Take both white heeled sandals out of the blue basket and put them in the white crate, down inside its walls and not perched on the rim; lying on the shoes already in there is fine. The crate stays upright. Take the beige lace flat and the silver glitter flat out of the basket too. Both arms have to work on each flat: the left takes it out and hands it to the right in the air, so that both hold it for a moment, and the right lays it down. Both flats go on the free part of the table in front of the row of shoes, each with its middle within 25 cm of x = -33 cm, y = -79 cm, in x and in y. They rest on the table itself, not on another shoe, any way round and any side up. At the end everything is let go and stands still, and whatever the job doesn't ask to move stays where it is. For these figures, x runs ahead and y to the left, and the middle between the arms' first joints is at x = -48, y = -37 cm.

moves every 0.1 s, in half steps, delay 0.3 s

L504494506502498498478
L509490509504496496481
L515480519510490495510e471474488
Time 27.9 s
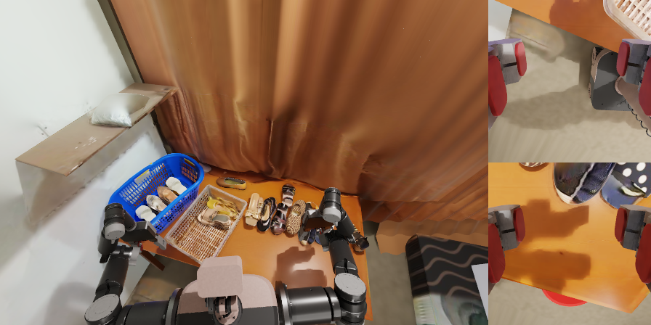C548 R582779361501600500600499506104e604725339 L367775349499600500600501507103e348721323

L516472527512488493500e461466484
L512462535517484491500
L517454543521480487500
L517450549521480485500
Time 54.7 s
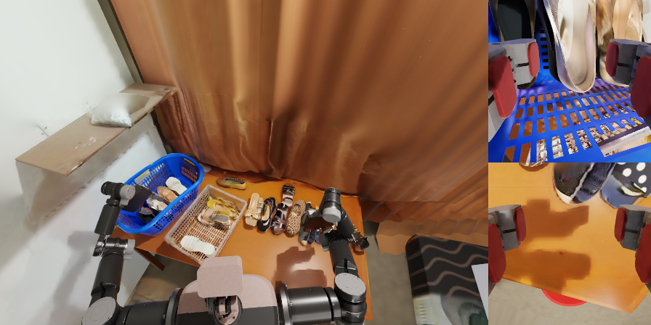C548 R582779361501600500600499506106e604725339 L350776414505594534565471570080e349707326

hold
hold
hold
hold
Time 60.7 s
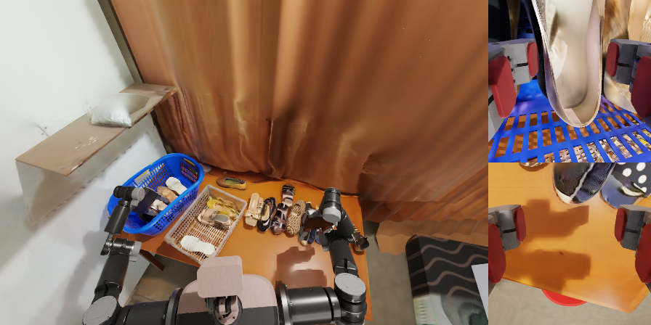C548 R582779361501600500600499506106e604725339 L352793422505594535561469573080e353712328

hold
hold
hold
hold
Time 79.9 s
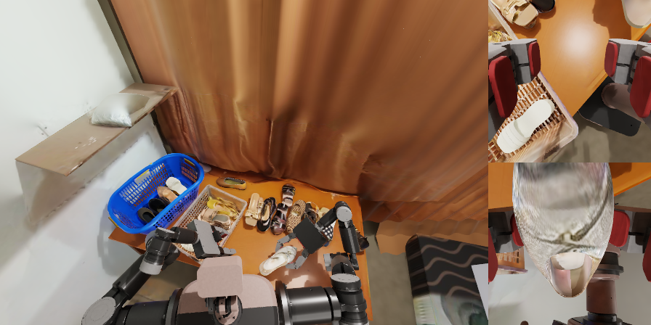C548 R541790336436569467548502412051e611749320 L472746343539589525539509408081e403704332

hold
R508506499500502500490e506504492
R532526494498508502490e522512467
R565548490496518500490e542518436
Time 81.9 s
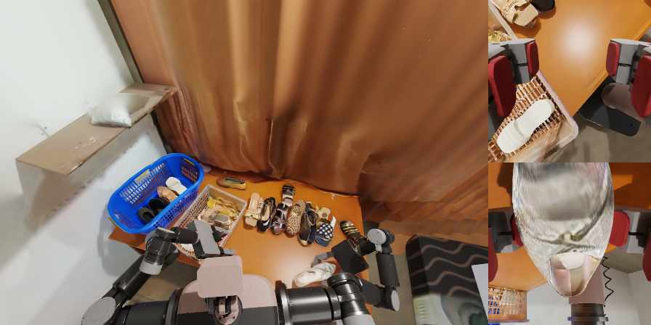C548 R591813323445582484527500404051e633746284 L472746343539589525539509408080e403704332

hold
hold
hold
hold
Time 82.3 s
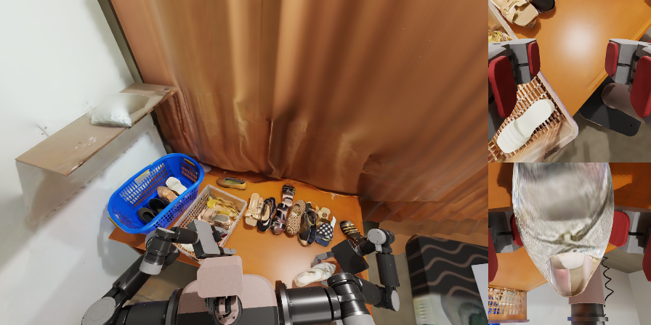C548 R591813323445582484527500404051e633746284 L472746343539589525539509408080e403704332

hold
hold
hold
hold
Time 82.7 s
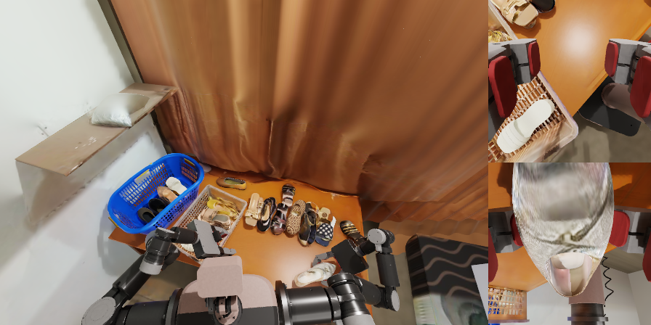C548 R591813323445582484527500404051e633746284 L472746343539589525539509408081e403704332

hold
hold
hold
hold
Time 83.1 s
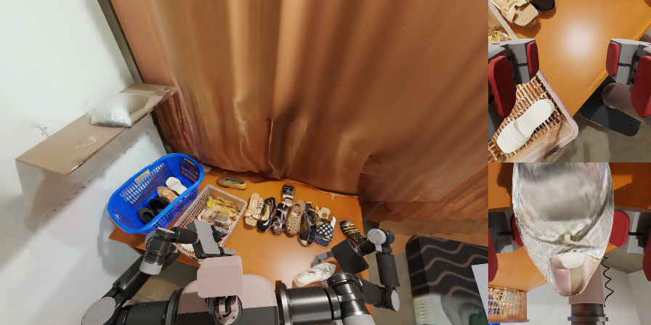C548 R591813323445582484527500404051e633746284 L472746343539589525539509408082e403704332

hold
R502500500500500500540
R502500500500500500540
R500498500500500500540
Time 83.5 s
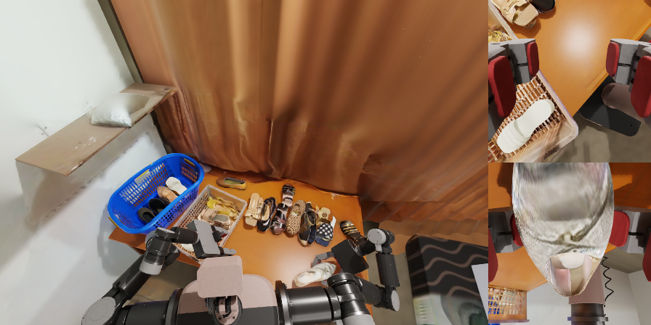C548 R591813323445582484527500404051e633746284 L472746343539589525539509408081e403704332

R500498500500500500526
R502498500500500500524
R502498500500500500509
R504490500
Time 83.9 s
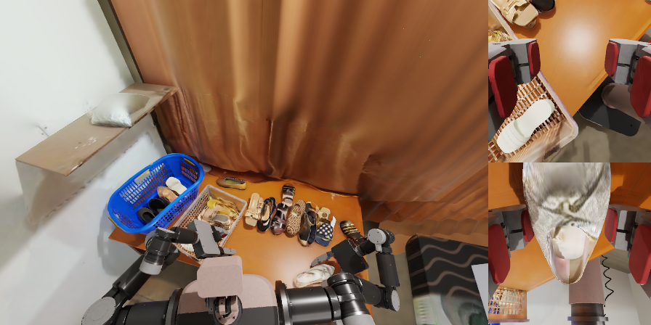C548 R591813323445582484527500404090e633746284 L472746343539589525539509408080e403704332

R508480502
R514464507
R515452509
R519436513
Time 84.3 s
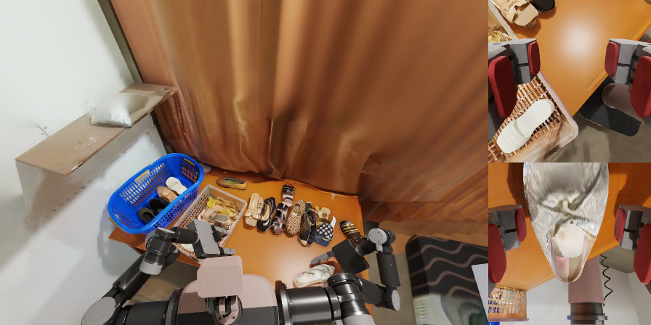C548 R592811323445582484527500404106e634745285 L472746343539589525539509408081e403704332

R523426517
R521428521
R517430523
R511446519
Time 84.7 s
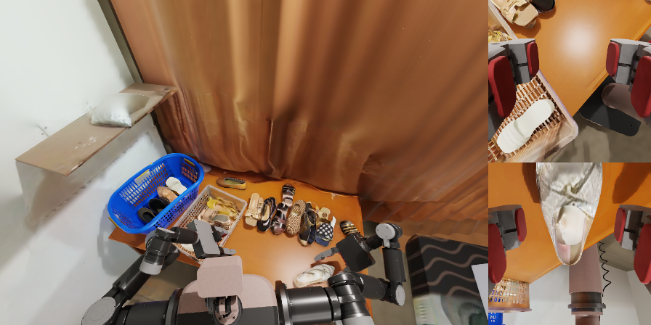C548 R595800325444582484527500404106e637738289 L472746343539589525539509408082e403704332

R509460515
R506478506
R502492502
hold
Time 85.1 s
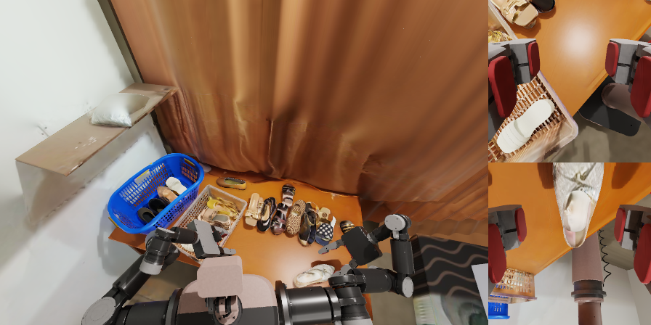C548 R598787329445582485527500404106e641728293 L472746343539589525539509408080e403704332

hold
hold
hold
hold
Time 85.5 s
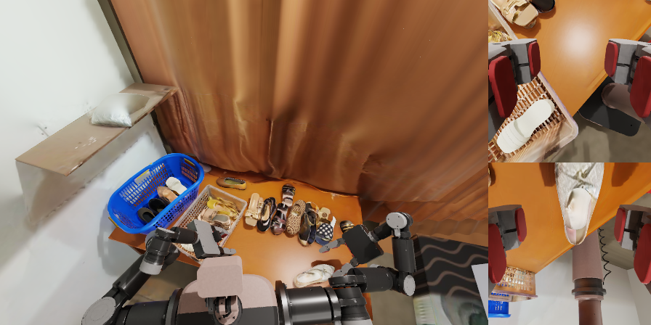C548 R599785329445582485527500404106e641726294 L472746343539589525539509408081e403704332

hold
hold
hold
hold
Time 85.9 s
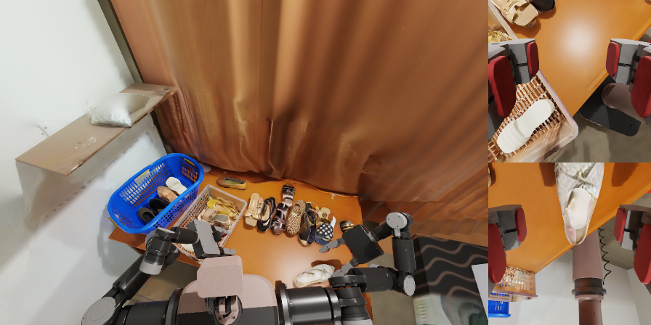C548 R599785329445582485527500404106e641726294 L472746343539589525539509408081e403704332

hold
hold
hold
hold
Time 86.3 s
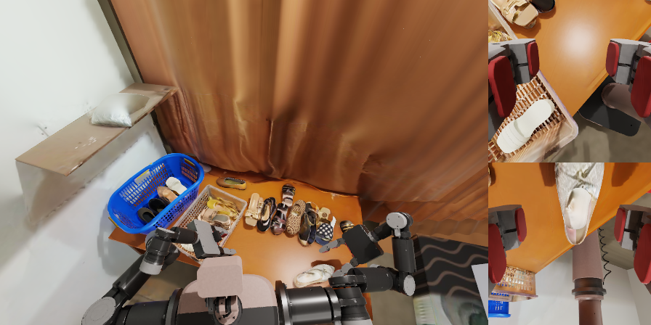C548 R599785329445582485527500404106e641726294 L472746343539589525539509408079e403704332

hold
hold
hold
hold
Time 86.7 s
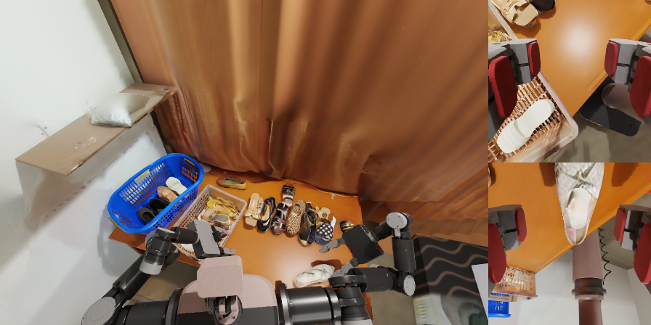C548 R599785329445582485527500404106e641726294 L472746343539589525539509408080e403704332

hold
hold
hold
hold
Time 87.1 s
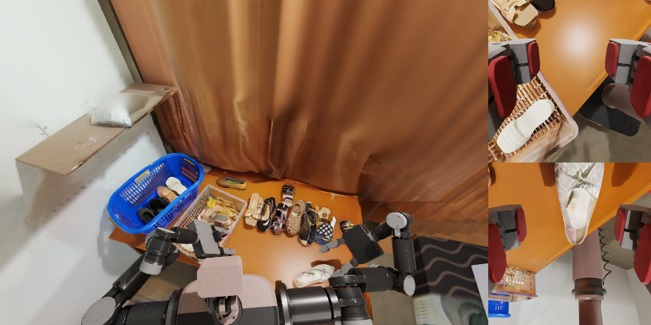C548 R599785329445582485527500404106e641726294 L472746343539589525539509408082e403704332

hold
hold
hold
hold
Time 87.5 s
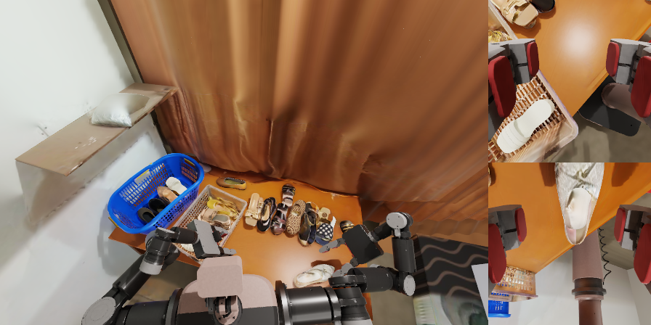C548 R599785329445582485527500404106e641726294 L472746343539589525539509408081e403704332

hold
hold
hold
hold
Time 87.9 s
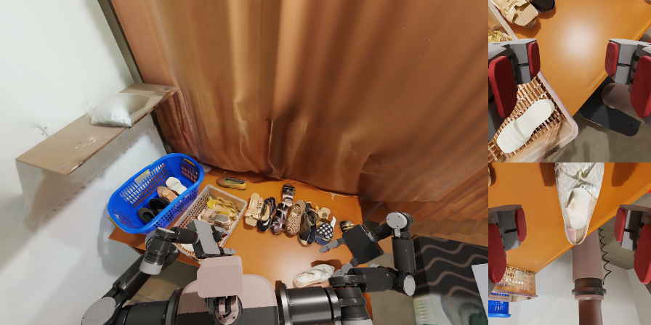C548 R599785329445582485527500404106e641726294 L472746343539589525539509408080e403704332

L497500520496490496500e490504503
L481498575489462489500e465506510
L449496647479426481500e435506514
L403496710478398473500e409506514
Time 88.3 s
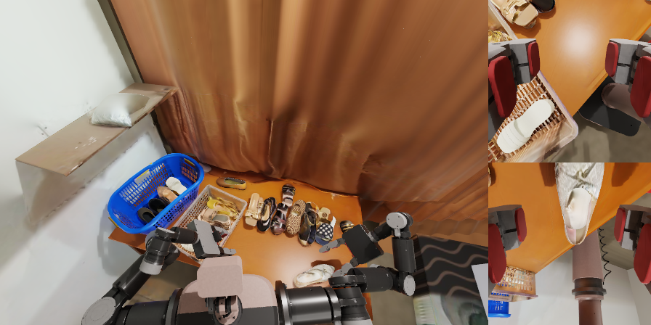C548 R599785329445582485527500404106e641726294 L472746343539588525540508409081e401704332

L338496752482382467500e389506509
L269494762488374467500e382504501
L347498647495428482500e434500498
L326498623499434484500e436498492
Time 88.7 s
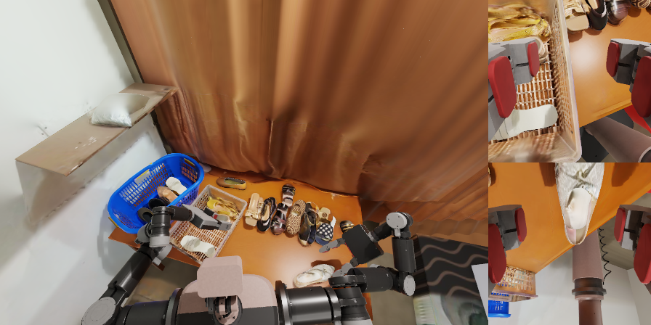C548 R599785329445582485527500404106e641726294 L457745378537586536584486447081e388706334

L252496649501410480500e419494485
L236498620501416484500e423494483
L334496560503450490500e455496487
L435498518502480496500e482500495
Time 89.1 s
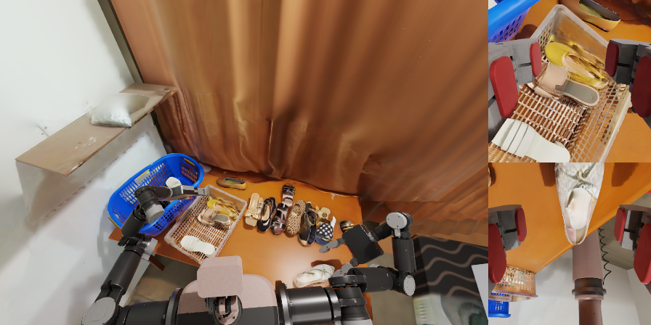C548 R599785329445582485527500404106e641726294 L416744416521582553594469511080e371706334

L490500503
hold
hold
hold
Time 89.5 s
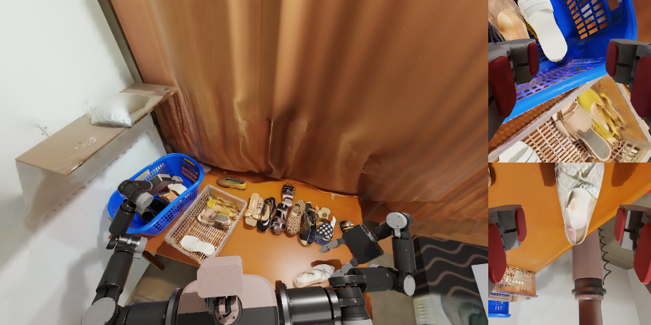C548 R599785329445582485527500404106e641726294 L387743428508580559584463539082e361705331

hold
hold
hold
hold
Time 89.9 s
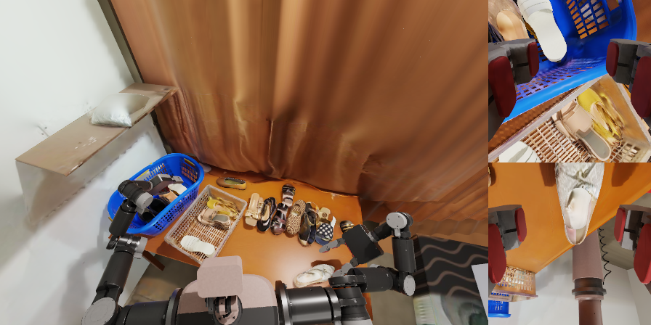C548 R599785329445582485527500404106e641726294 L387743428508580559584463539081e361705331

hold
hold
hold
hold
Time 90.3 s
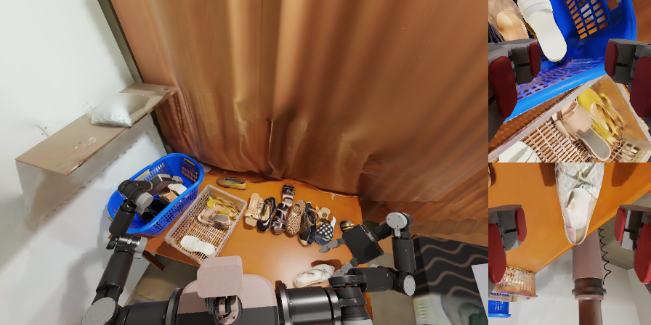C548 R599785329445582485527500404106e641726294 L387743428508580559584463539082e361705331

hold
hold
hold
hold
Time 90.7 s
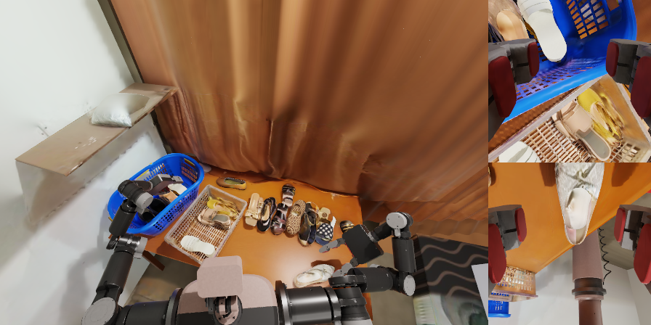C548 R599785329445582485527500404106e641726294 L387743428508580559584463539082e361705331

hold
hold
hold
hold
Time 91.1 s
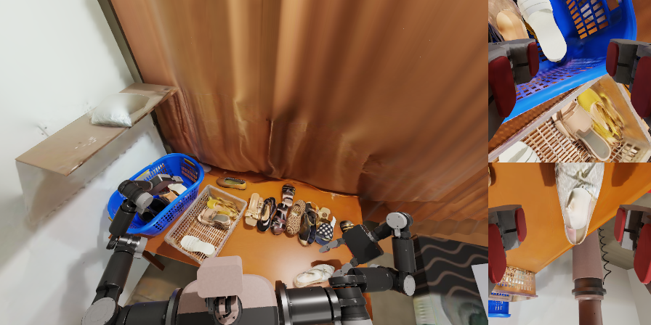C548 R599785329445582485527500404106e641726294 L387743428508580559584463539079e361705331

hold
hold
hold
hold
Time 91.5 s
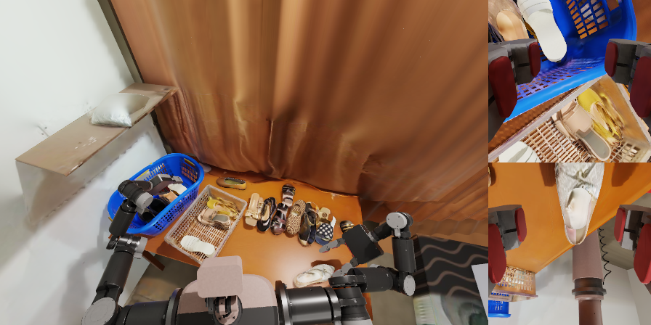C548 R599785329445582485527500404106e641726294 L387743428508580559584463539080e361705331

hold
hold
hold
hold
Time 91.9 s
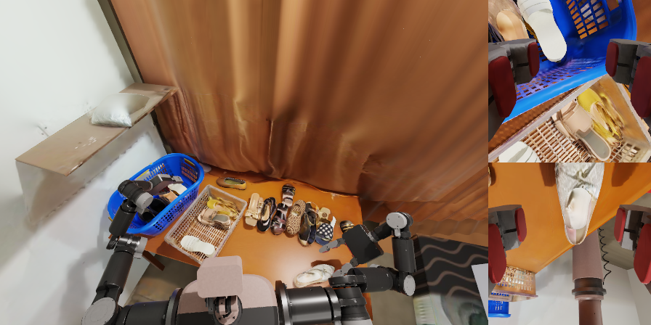C548 R599785329445582485527500404106e641726294 L387743428508580559584463539082e361705331

hold
hold
hold
hold
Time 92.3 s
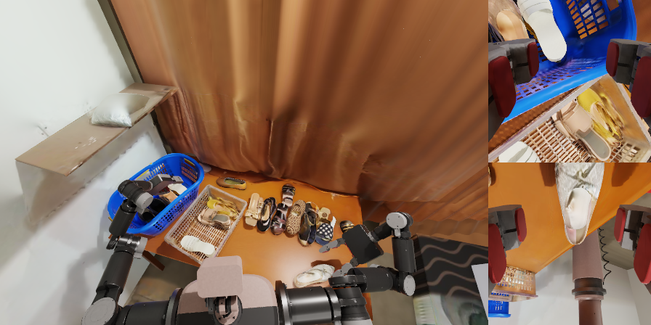C548 R599785329445582485527500404106e641726294 L387743428508580559584463539079e361705331

hold
hold
hold
hold
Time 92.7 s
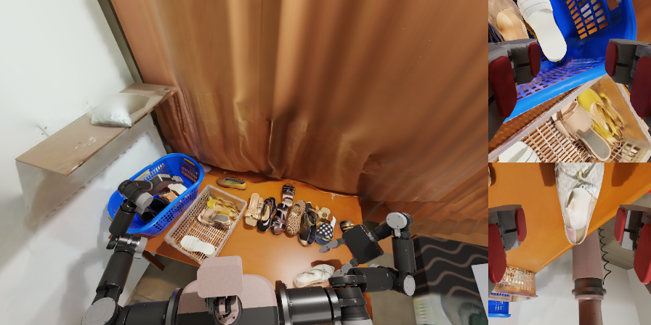C548 R599785329445582485527500404106e641726294 L387743428508580559584463539080e361705331

hold
hold
hold
L488518503496496498500e496502500
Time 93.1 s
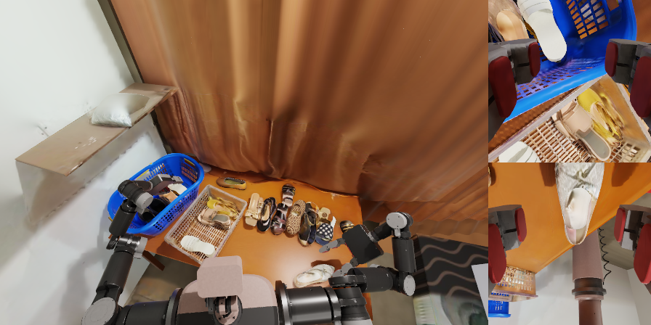C548 R599785329445582485527500404106e641726294 L387743428508580559584463539082e361705331

L459566509489482489500e488514495
L427618511481466483500e478526493
L406646504475458480500e475532490
L404636494479460483500e477528489
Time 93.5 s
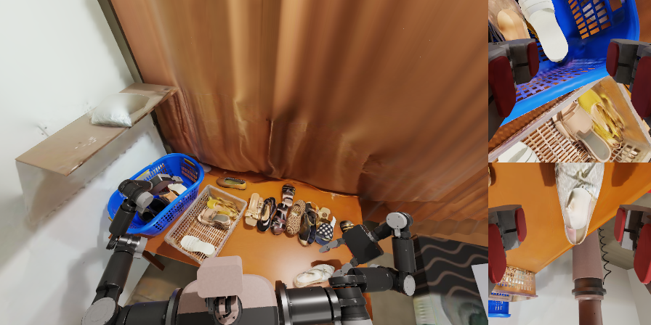C548 R599785329445582485527500404106e641726294 L385747429508581558582462543082e361706331

L435592490487472489500e481522491
L472538494494490496500e492508496
L494508500
hold
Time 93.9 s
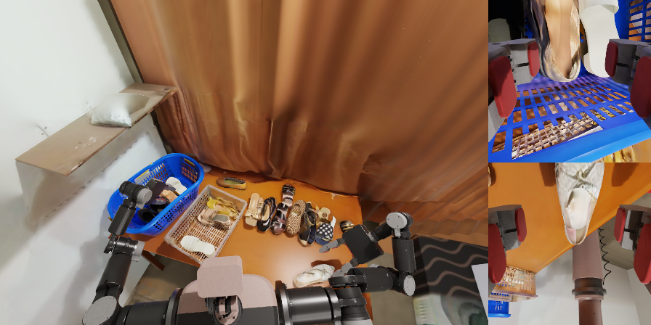C548 R599785329445582485527500404106e641726294 L367773429505588547561461568080e356711329

hold
hold
hold
hold
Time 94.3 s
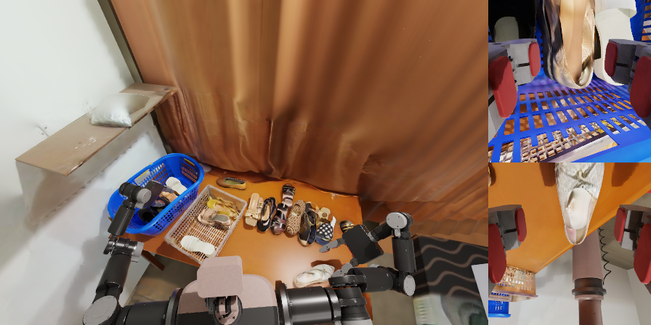C548 R599785329445582485527500404106e641726294 L365776429504589545559461571081e356713329

hold
hold
hold
hold
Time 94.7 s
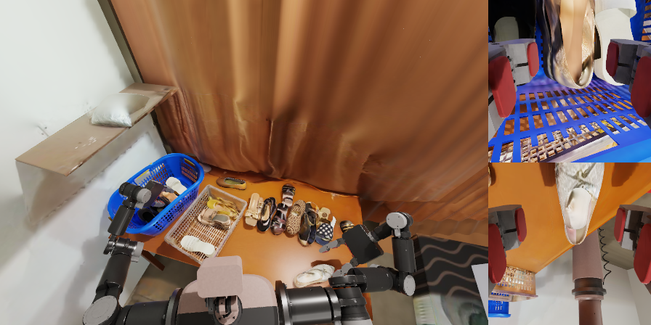C548 R599785329445582485527500404106e641726294 L365776429504589545559461571082e356713329

hold
hold
hold
hold
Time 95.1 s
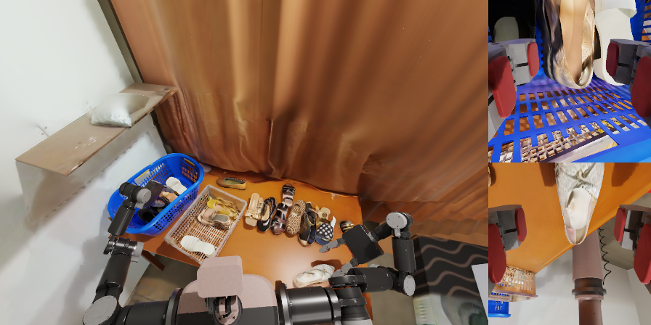C548 R599785329445582485527500404106e641726294 L365776429505589545559461571081e356713329

hold
hold
hold
hold
